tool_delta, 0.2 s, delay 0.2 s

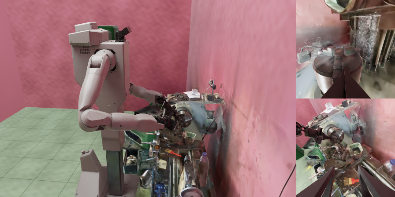R 178 705 1434, 50 35 79, 75 28 -60, 44. L 250 834 1809, 65 76 -7, -75 65 7, 0. Base. Head 5 60. Camera 1024, 0 34 94, 100 0 0

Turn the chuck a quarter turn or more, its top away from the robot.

R500500500500500500501 L499480500490500501500 B500500500
